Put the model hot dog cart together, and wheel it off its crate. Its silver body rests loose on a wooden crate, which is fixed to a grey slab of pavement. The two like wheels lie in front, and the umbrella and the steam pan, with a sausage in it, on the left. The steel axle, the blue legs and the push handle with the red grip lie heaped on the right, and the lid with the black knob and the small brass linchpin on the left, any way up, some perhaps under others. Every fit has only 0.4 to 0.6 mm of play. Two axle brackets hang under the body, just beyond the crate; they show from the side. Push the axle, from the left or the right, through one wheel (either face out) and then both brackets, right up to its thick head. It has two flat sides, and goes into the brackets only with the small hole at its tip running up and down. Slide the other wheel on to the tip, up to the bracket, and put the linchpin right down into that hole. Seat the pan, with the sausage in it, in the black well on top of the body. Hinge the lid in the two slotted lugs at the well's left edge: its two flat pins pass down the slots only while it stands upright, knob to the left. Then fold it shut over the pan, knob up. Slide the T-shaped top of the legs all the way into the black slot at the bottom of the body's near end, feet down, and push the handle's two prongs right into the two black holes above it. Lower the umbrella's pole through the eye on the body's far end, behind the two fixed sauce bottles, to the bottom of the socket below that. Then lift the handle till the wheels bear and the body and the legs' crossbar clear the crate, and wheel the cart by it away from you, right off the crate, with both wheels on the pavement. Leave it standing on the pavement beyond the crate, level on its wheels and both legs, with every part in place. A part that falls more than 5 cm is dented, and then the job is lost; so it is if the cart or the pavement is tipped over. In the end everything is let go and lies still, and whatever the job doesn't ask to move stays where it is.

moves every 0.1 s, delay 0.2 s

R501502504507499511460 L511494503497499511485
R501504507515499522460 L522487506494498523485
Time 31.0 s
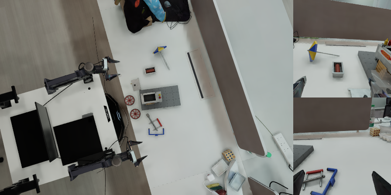C584 R494827196595505530530507405092 L453825330600503508508488401093

R502505512524501533460 L535487510496497527492
R503508516529504541475 L542497512498497528500
R504512518530509545487 L545511510499497527500
R504513518529513546500 L545514508500498524500
R504516518526518547500 L543521506502499521500
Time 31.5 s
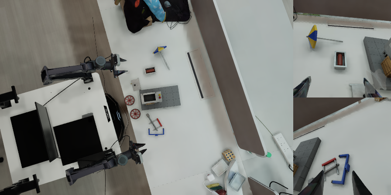C584 R495830201586538533514545412036 L467823333591541509517485403078

R504517518524521547500 L541524504503500520500
R504520518520526547500 L537529502503500518500
R503521518517529546500 L536531501503500517500
R502524518512532545500 L532534500504501516500
R500526517508534545500 L529535498504501515500
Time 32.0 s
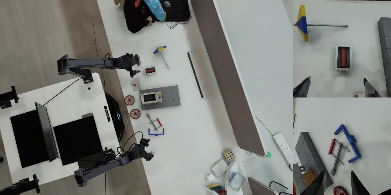C584 R499838209552579532446560441034 L487835335571570511521494402078

R499527516503534541500 L521530498503501512500
R496526514500534538500 L515523499503501509500
R495520510498527529500 L508510500502501505500
R494515506497521522500 L503502501
R494506503498511512500
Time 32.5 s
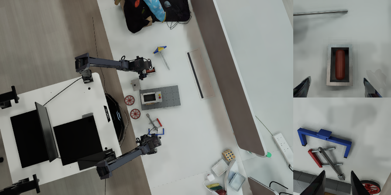C584 R502850217509597524402513486034 L499850333556582512519502402078

R495502501499505506500
R496499500
R496499500
R496499500
R496499500
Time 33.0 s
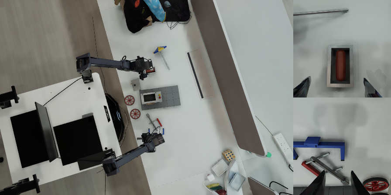C584 R502853218500598521400500500034 L499850333555583513519503402078

R497499500
R498499500
hold
hold
hold
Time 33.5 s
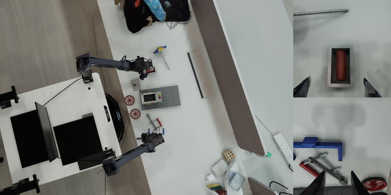C584 R501853218498598521400498500034 L499850334555583513519503402078

R500512503500499499492 L506511500500500499492
R500525506500499498492 L512522501500500499492
R501530507500500498495 L514526501500500499495
R503529506 L512524501
R504523504 L510518502
R503520502 L508515502
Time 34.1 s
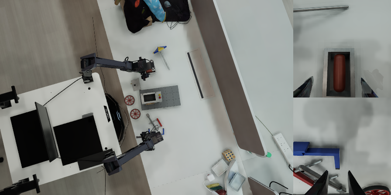C584 R500860220498598521400499499026 L502857334555583513519503402071

R503511501 L505508501
R502506500 L503503500
R501502499499500499474 L502499499500501499460
R501501498499500500474 L501499499500501499460
R500501498499500500487 L501499499500500500460
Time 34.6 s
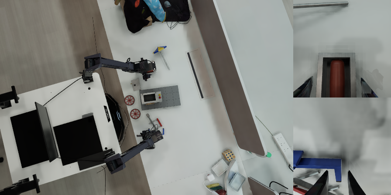C584 R500866221499598522400500499020 L505862334555582513519503402064

R500501498499500500494 L501499499499500500460
R501502498499500500494 L501499500499500500460
R501502498499500500494 L501499499500500499460
R501501498
R500501499
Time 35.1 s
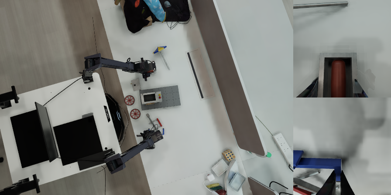C584 R500866221499598522400500499007 L505862334555583513518504402052

hold
hold
hold
hold
L500486500
L499473500
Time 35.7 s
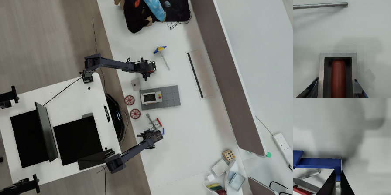C584 R501866221499598521400500499007 L505862334555582513518503402052

L499454494
L499444488
L496440475500501502490
L493441466500501503490
L491447456500501503490
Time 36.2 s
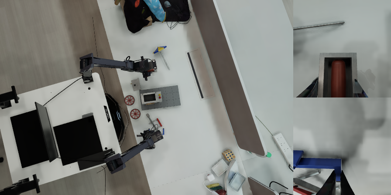C584 R501866221499598521400500499007 L506844331557581513518503402052

L491452450
L491458446500500503490
L492461444501500503490
L492471442502499503490
L491477439502500503490
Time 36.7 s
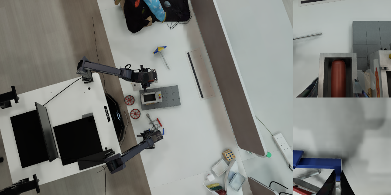C584 R501866221499598521400500499007 L505818306557581510514502401052

L492504452
L495529466502499501490
L498536486502498501490
L503528497502498499490
L504510502501498497490
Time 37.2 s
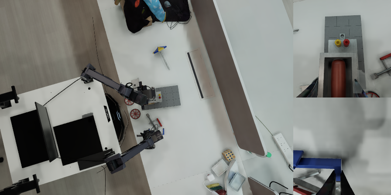C584 R501866221499598521400500499007 L501818281555583509511503401052

L503501503501498498490
L502496503
L501496504
L501496504
L501497504
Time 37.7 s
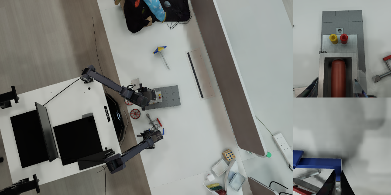C584 R501866221499598521400500499007 L502824280555583509512503401052

L500498503
L499499502
hold
hold
hold
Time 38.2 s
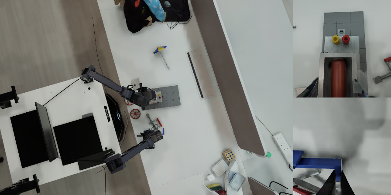C584 R501866221499598521400500499007 L502823281556582511513504401052

hold
L500501499
L500503498
L501505498
L501506498
L501506498
L501506499
L500506499
L500506499
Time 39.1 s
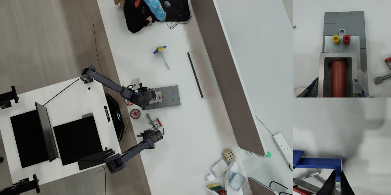C584 R501866221499598521400500499007 L502824281556582511513504401052

L501507499
L501507498
L501508498
L500511499
L500510500
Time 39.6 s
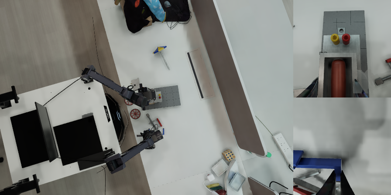C584 R501866221499598521400500499007 L503826281556582511514504401052

L500509500
L500510499
L500509500
L500506500
L500504500
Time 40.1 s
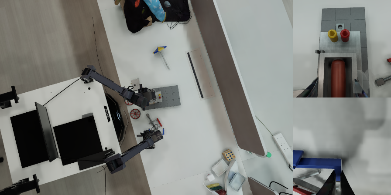C584 R501866221499598521400500499007 L502830280556582511513504401052

L500503500
L500503500
L500503500
L500502500
hold
hold
